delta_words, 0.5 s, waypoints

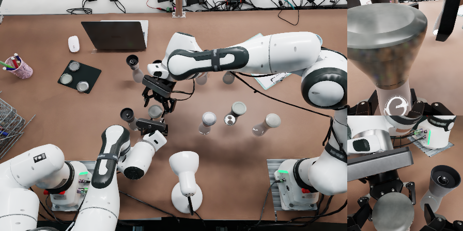R -108 862 305, -40 69 -61, -84 0 55, 89. L -102 977 303, 16 62 77, 98 1 -22, 53. Camera 1044, -2 95 32, 100 2 0

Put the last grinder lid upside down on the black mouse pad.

R right 4 down 1 near 1 tipaway 0 L left 1 up 1 away 2 ccw 1 tipright 1 close 40
